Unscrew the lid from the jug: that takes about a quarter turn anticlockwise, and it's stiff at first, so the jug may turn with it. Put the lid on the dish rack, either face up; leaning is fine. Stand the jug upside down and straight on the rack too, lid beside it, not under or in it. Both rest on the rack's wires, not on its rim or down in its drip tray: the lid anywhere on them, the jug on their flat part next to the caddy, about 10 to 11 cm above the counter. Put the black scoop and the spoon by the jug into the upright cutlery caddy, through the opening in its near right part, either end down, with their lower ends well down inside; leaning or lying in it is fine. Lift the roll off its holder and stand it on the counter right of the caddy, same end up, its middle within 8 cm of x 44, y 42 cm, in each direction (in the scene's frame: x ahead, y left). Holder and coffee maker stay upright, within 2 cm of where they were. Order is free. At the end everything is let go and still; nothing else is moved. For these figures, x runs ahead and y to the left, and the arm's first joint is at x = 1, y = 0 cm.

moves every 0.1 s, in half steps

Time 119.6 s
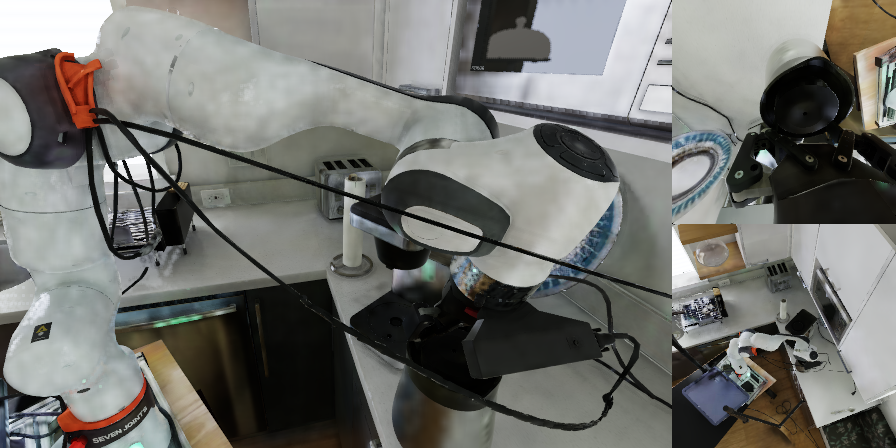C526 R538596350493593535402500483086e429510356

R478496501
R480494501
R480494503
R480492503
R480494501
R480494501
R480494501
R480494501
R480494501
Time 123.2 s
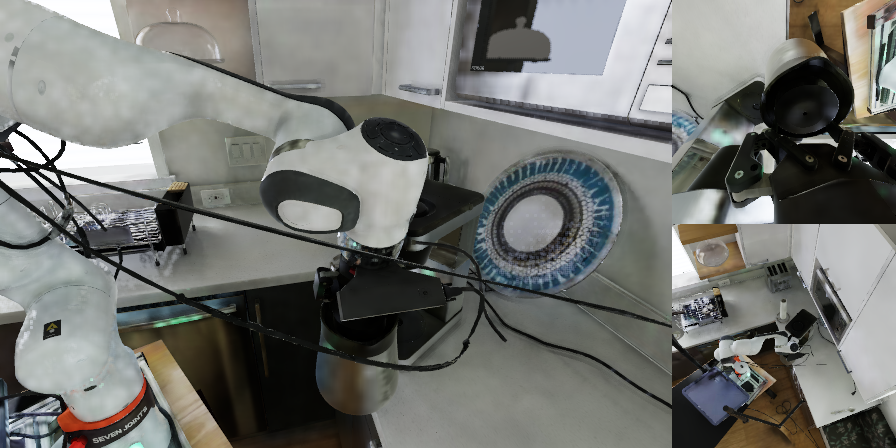C526 R504596374492592539402500481086e393504342

R444496549
R438496558496502499490
R448496546
R446496548494502499490
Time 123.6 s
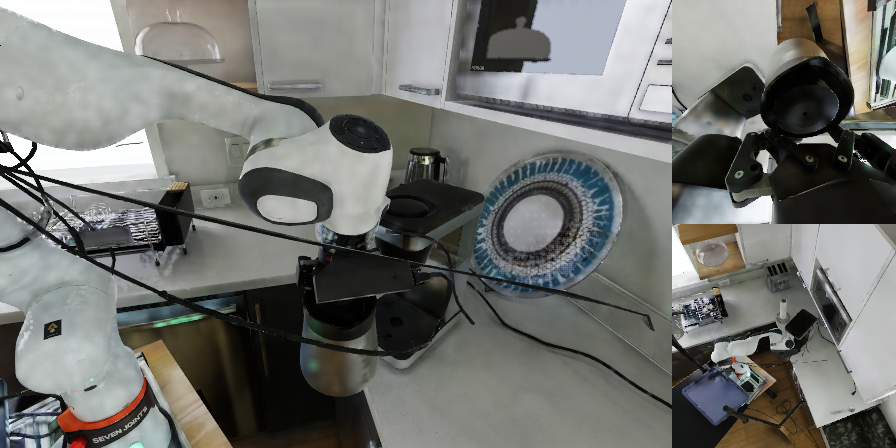C526 R497596382491592539402499480086e387505340

R444496549494504499490
R440496557493504497490
R452496545493504497490
R450496548495504497490
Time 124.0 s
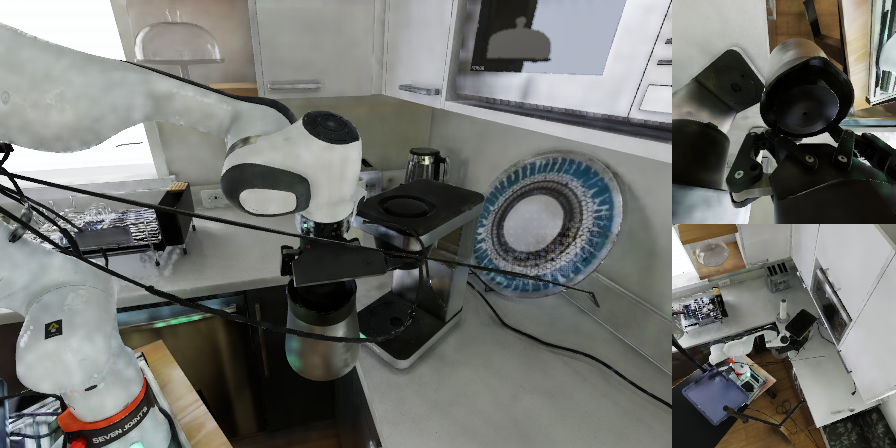C526 R488596391491592538402499479086e380506337

R449494550495504497490
R442494557496504499490
R453494549
R451494554
